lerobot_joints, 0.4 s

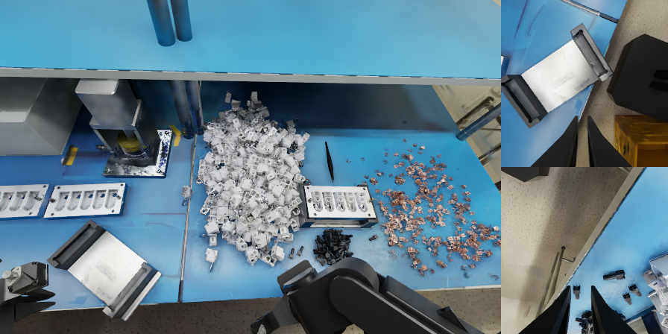R joints -64 34 89 -78 -32 63 60, 440 -216 32, 11 -18 -98, 90 43 2, 20. L joints 56 -47 -65 88 67 -34 -68, 452 205 133, 11 -32 -94, -94 -34 0, 9. Camera 432 -68 553, 50 -10 -86, -7 -99 8
{"right_j1.pos": -64.1, "right_j2.pos": 34.4, "right_j3.pos": 88.9, "right_j4.pos": -78.4, "right_j5.pos": -32.1, "right_j6.pos": 62.5, "right_j7.pos": 60.1, "right_grip.pos": 20, "left_j1.pos": 55.9, "left_j2.pos": -47.2, "left_j3.pos": -65.0, "left_j4.pos": 88.1, "left_j5.pos": 66.6, "left_j6.pos": -33.7, "left_j7.pos": -67.8, "left_grip.pos": 9}

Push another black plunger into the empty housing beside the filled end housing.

{"right_j1.pos": -63.6, "right_j2.pos": 34.2, "right_j3.pos": 89.0, "right_j4.pos": -77.6, "right_j5.pos": -30.6, "right_j6.pos": 62.8, "right_j7.pos": 58.8, "right_grip.pos": 20, "left_j1.pos": 55.9, "left_j2.pos": -47.2, "left_j3.pos": -65.0, "left_j4.pos": 88.1, "left_j5.pos": 66.6, "left_j6.pos": -33.7, "left_j7.pos": -67.8, "left_grip.pos": 9}
